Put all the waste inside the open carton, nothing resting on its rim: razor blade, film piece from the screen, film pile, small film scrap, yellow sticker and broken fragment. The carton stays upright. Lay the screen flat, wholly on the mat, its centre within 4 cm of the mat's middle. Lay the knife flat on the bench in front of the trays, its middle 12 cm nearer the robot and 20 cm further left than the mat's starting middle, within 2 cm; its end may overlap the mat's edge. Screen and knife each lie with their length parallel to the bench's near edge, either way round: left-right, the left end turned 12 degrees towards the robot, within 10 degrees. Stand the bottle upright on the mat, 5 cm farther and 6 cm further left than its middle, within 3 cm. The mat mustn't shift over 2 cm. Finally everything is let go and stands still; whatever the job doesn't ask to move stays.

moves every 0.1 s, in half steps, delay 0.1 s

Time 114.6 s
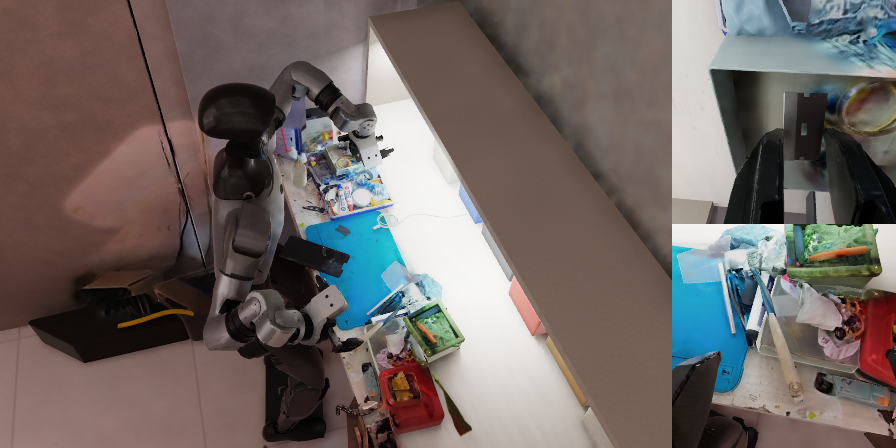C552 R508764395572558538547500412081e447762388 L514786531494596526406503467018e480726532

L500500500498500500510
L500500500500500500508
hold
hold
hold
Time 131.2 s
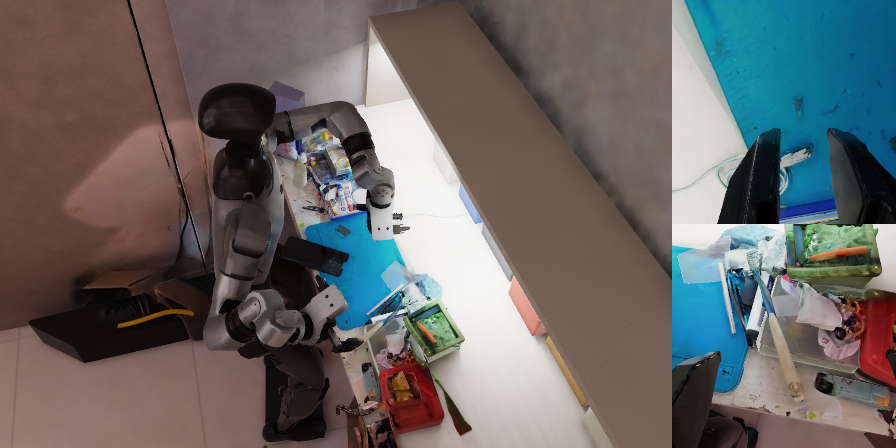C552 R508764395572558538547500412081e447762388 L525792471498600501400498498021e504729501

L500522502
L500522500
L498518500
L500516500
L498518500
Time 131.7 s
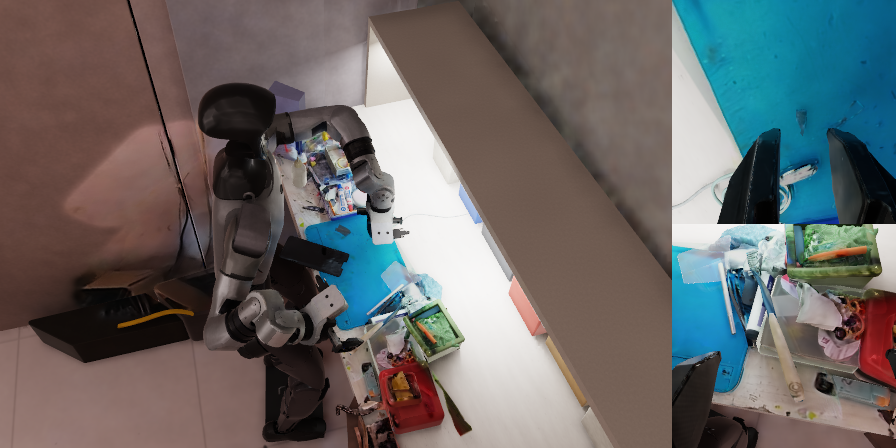C552 R508764395572558538547500412081e447762388 L525796471498600501400498498021e504732501

L498516500
L498516502
L498518500
L498516500
L498508500
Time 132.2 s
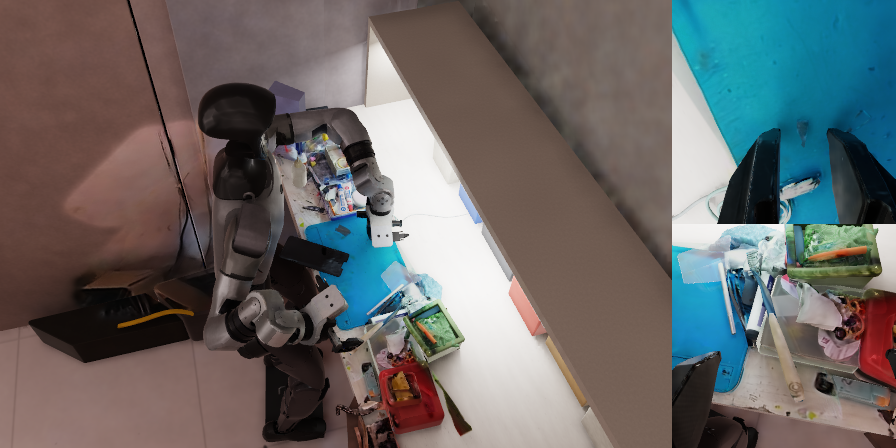C552 R508764395572558538547500412081e447762388 L525799472498600501400498498021e504734501

L500506500
L498506500
L498506502
L500506500
L498506500
L500506502
L498506500500502500479
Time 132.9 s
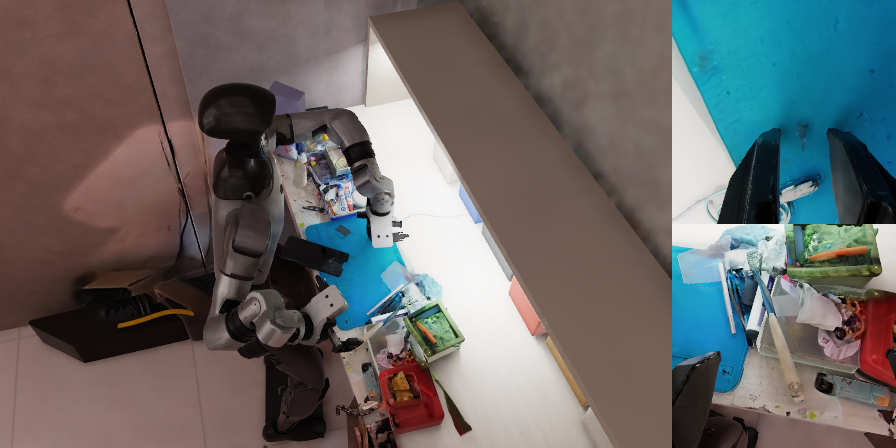C552 R508764395572558538547500412081e447762388 L525799471498600501400498498021e504734501

L498508500500502500479
L498508502500500500490
L494508503
L494506503
L494506503
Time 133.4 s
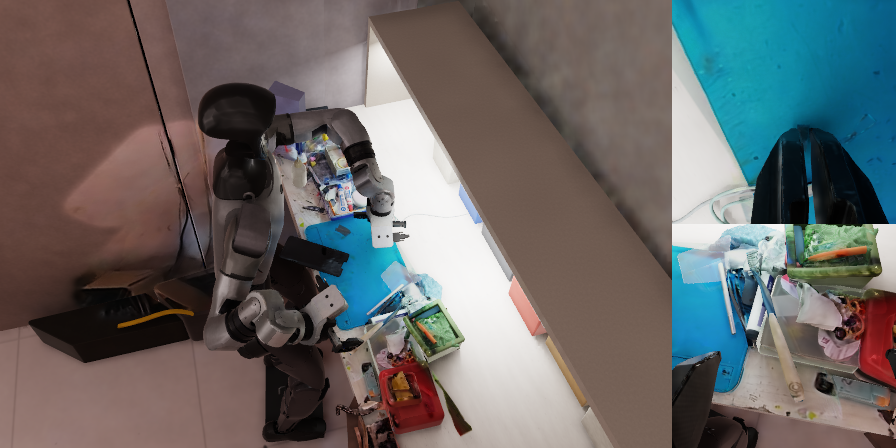C552 R508764395572558538547500412081e447762388 L526799471499600501400499499004e504733501

L494508503
L494508503
L494506503
L494506503
L493476509500504504497
L491446513500506504497
L487428535503522508497
L479430550501534512497
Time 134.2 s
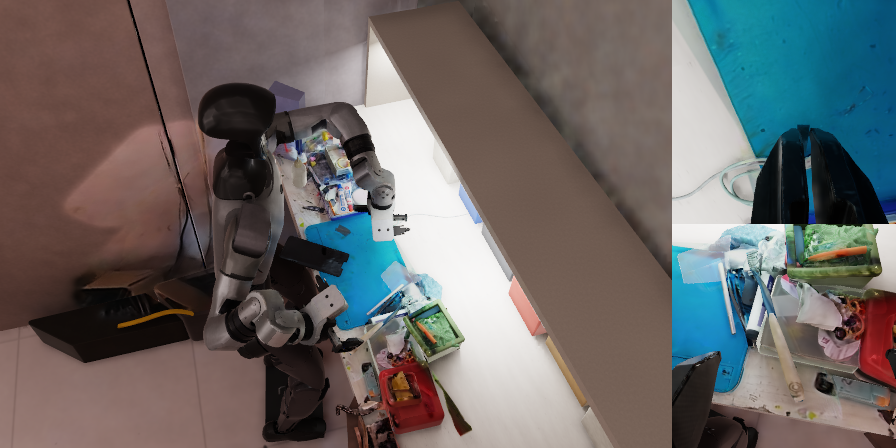C552 R508764395572558538547500412081e447762388 L525791474498600501400498503004e502728505

L476444567503544512497
L474456567503548512497
L476466567505550512497
L478470568507550509497
L479476572507550509497e461496552
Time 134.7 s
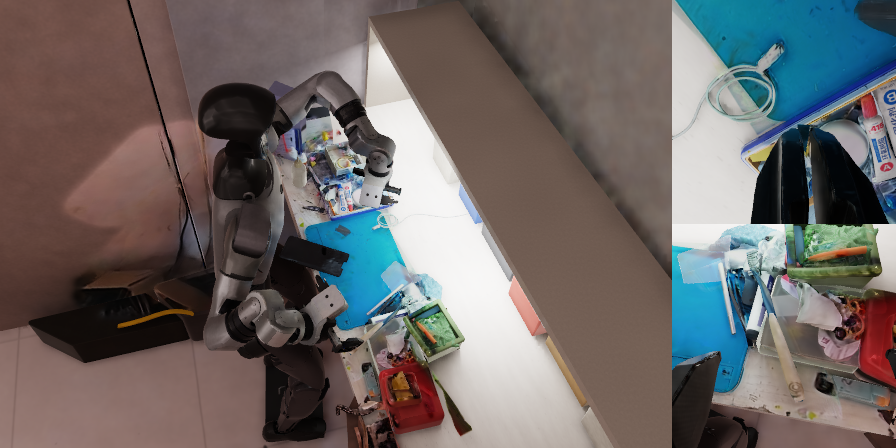C552 R508764395572558538547500412081e447762388 L522781488492600504405491530004e496719515

L479478574507550509497e458502550
L481482574507550507497
L483482572507550507497
L481488576509548507497
L481492578509548507497
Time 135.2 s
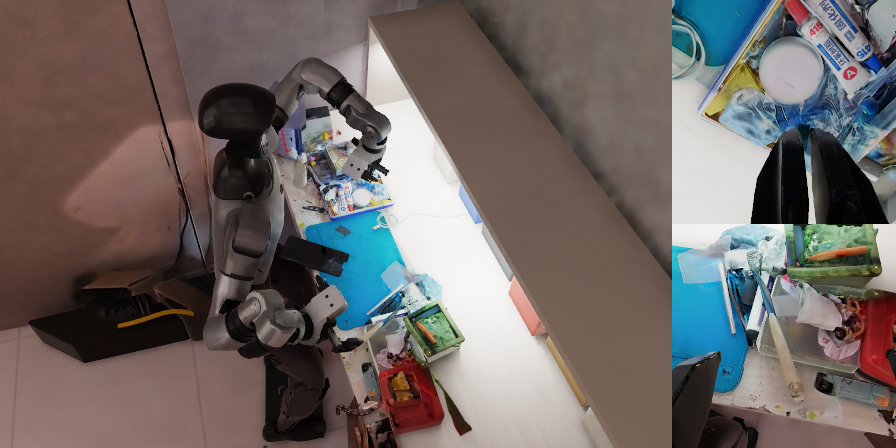C552 R508764395572558538547500412081e447762388 L517777505489599511422484560004e486718526

L481494580509548505497
L481498580509548507497
L479504580509548507497
L481508574509546507497
L485506554504532504497
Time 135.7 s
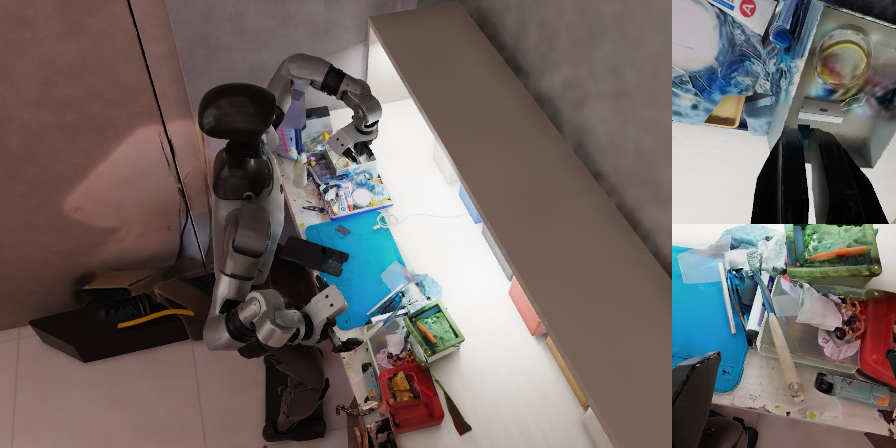C552 R508764395572558538547500412081e447762388 L513776524492597522451477584004e479720531

L489516537504522504497
L493526529502516502497
L492530527502514502497
L496524522502512500497
L498518516502510500497
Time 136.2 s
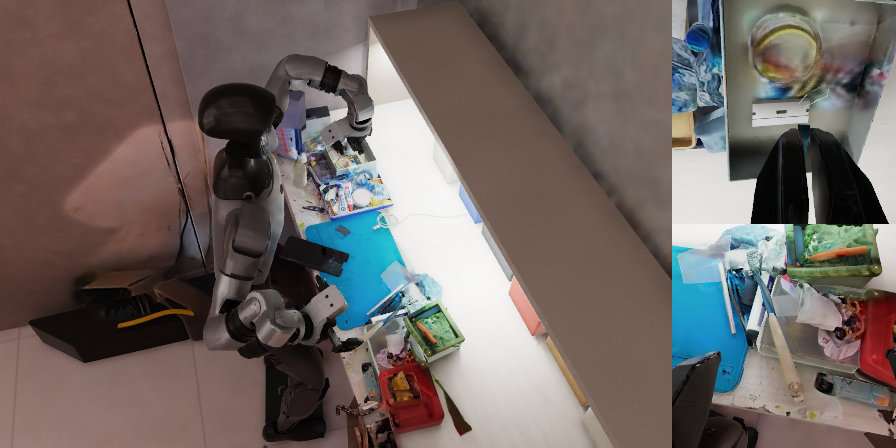C552 R508764395572558538547500412081e447762388 L511781530493597525462475589004e477721532

L499514512500508500497
L499510510
L501512506
L500514502
L500518500
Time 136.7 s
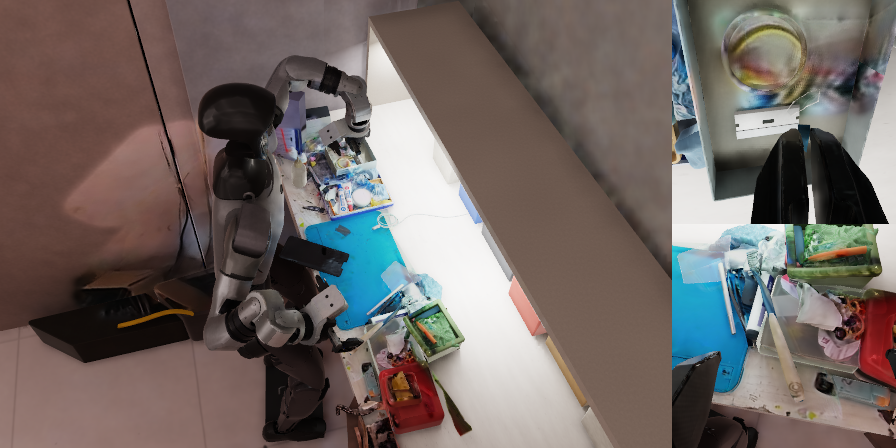C552 R508764395572558538547500412081e447762388 L511784533494597526467474591004e477723533

L502512498
L502506498
L502502496
hold
hold
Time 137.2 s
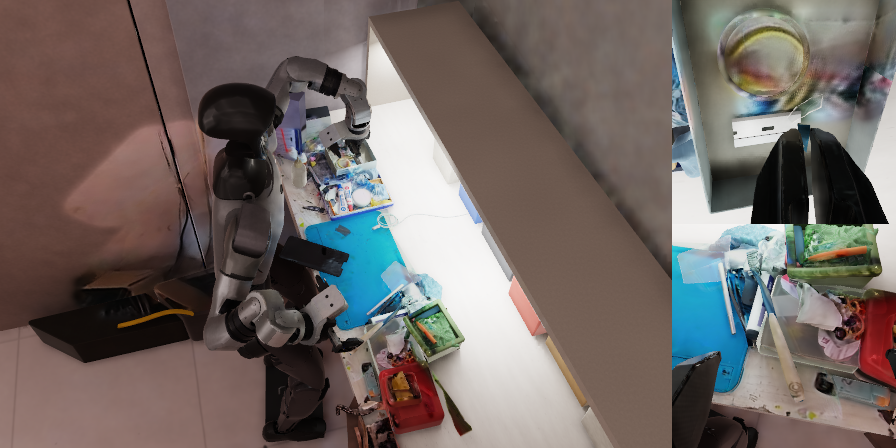C552 R508764395572558538547500412081e447762388 L511786533494596526466474591004e478723533

hold
hold
hold
L500500500500502500533
L500500500502502500533
L500500500500502500524
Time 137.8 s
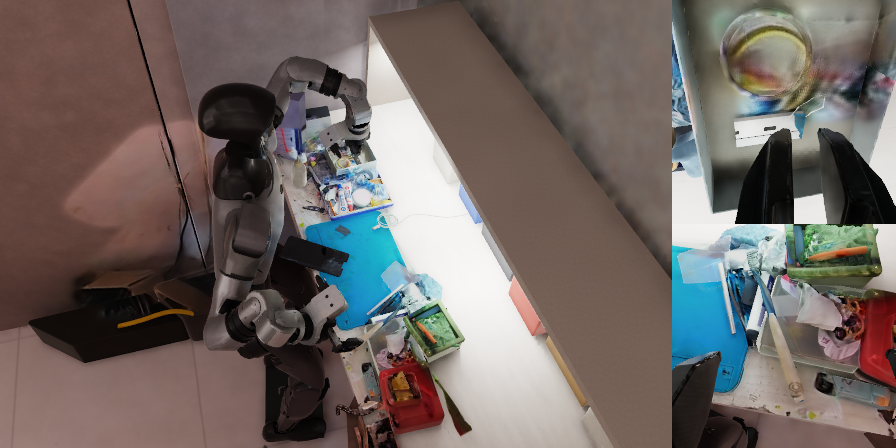C552 R508764395572558538547500412081e447762388 L511786533495597525467474591022e478723533

L500500500500500500505
hold
hold
hold
L499474494500502500500
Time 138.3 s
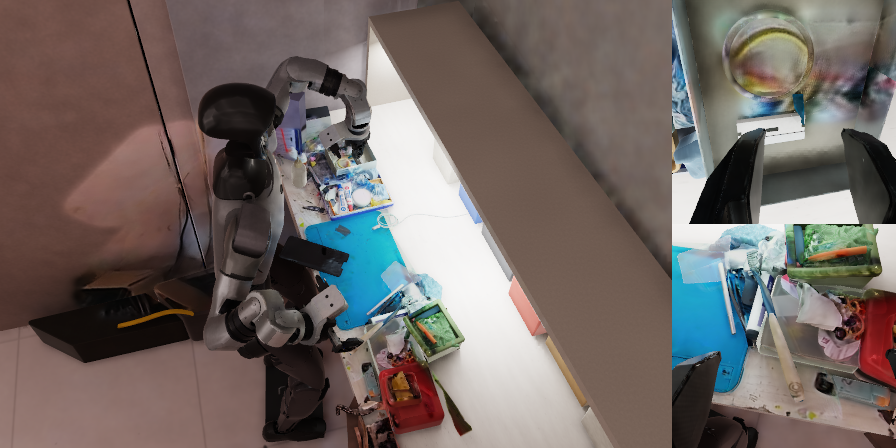C552 R508764395572558538547500412081e447762388 L511786533495597525467474591036e478723533

L499450488500506500500
L494448456494518501500
L488464433490530503500
L488482439490526503500
L490492435490528501500
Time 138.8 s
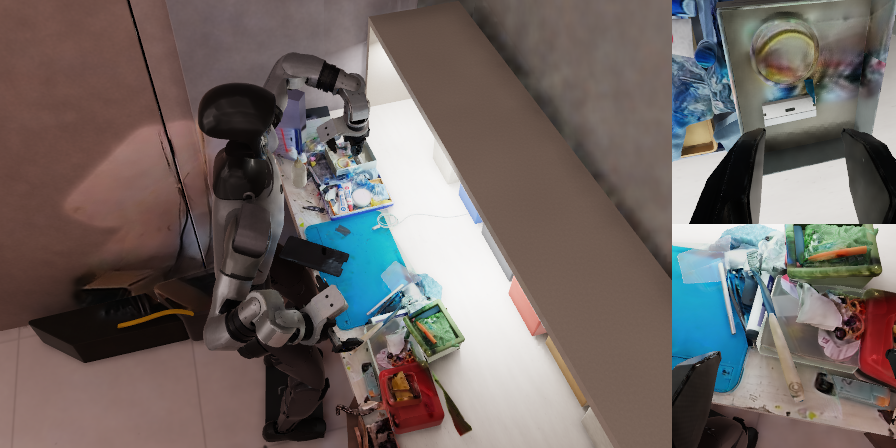C552 R508764395572558538547500412081e447762388 L511778527498597525477475594036e476720532

L489498425490532501500
L492498438492526501500
L492502434490528501500
L493506428488532501500
L494504440490526501500
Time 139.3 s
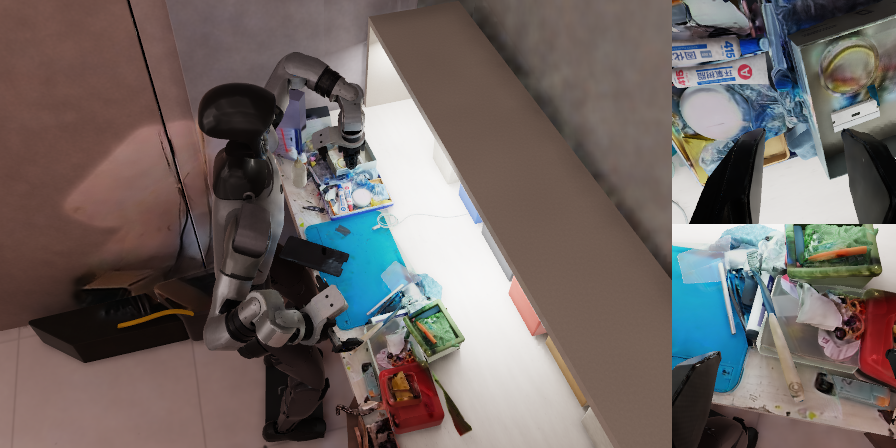C552 R508764395572558538547500412081e447762388 L508778512501598518501482598036e479720531

L493510442492528501500
L490516435492532501500
L493514446494526501500
L493516444494526503500
L492520438492530503500
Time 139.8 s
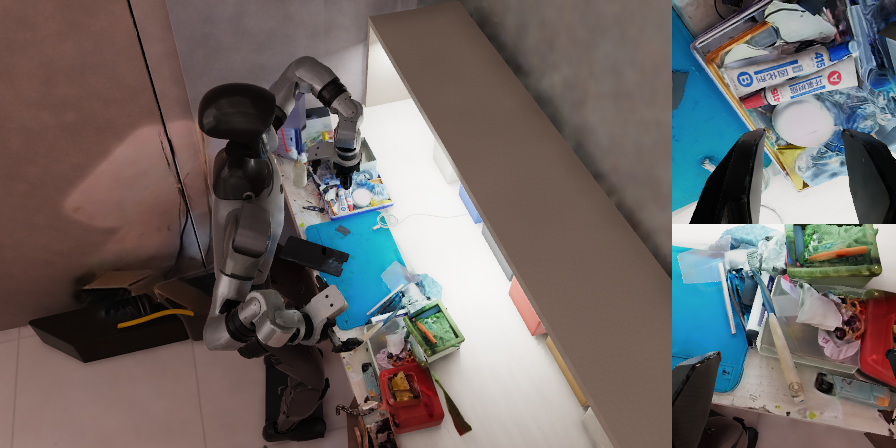C552 R508764395572558538547500412081e447762388 L507780501503599513519487597036e484720528

L493518448494526503500e529522485
L494518452494526501500e527528485
L497520450494526501500
L499518450494528501500
L498516458494522501500
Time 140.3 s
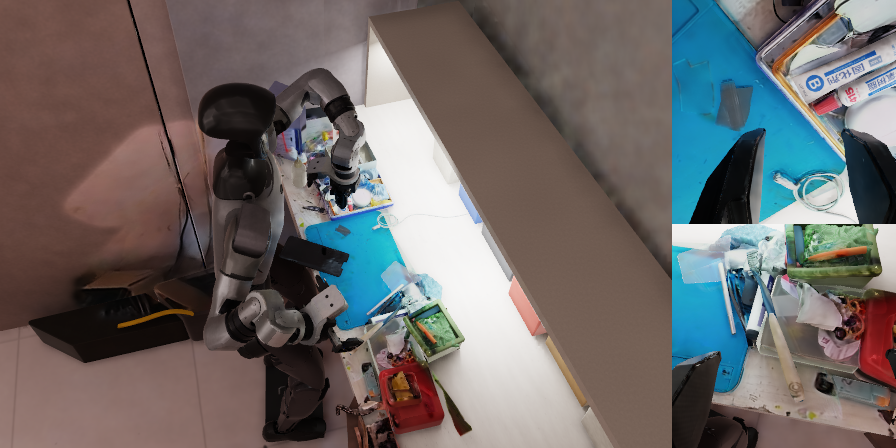C552 R508764395572558538547500412081e447762388 L505786489502600508540492591036e491725523

L499514468496518500500
L497514470496516502500
L498512476496512500500
L498510480498510500500
L499508484498508500500
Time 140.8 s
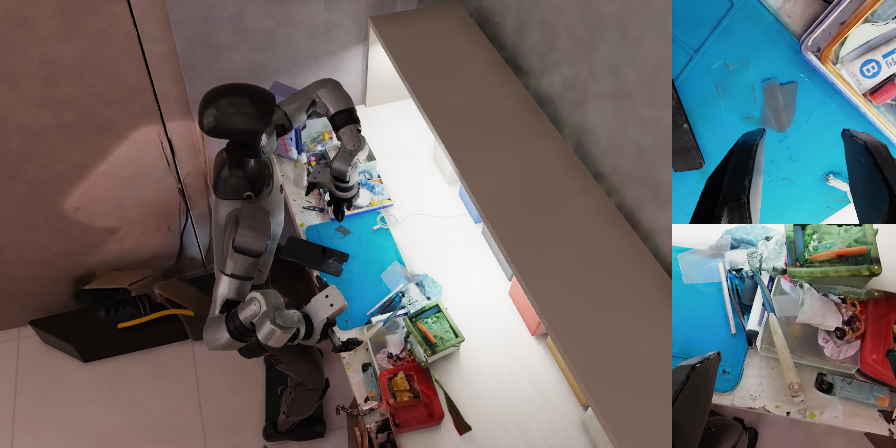C552 R508764395572558538547500412081e447762388 L505789482501600505551495586036e496728519

L499506484498508500500
L499504492
L499504490498506500500
L499504488498508502500
L499504488498506502500
